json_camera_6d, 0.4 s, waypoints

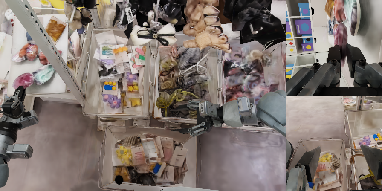R 95 78 834, -89 14 43, 2 -94 34, 64. L -393 -30 861, 4 -82 57, 1 57 82, 10. Camera 1082, 0 -34 -94
{"right": {"position": [0.095, 0.078, 0.834], "rotation": [-0.456, -0.310, -0.834, 0.017, -0.940, 0.340], "gripper": 0.064}, "left": {"position": [-0.393, -0.030, 0.861], "rotation": [0.999, 0.030, -0.028, 0.006, 0.572, 0.821], "gripper": 0.010}}

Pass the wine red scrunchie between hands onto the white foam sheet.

{"right": {"position": [0.095, 0.078, 0.834], "rotation": [-0.453, -0.310, -0.836, 0.017, -0.940, 0.340], "gripper": 0.064}, "left": {"position": [-0.426, -0.073, 0.873], "rotation": [0.999, -0.050, -0.020, 0.043, 0.531, 0.846], "gripper": 0.000}}
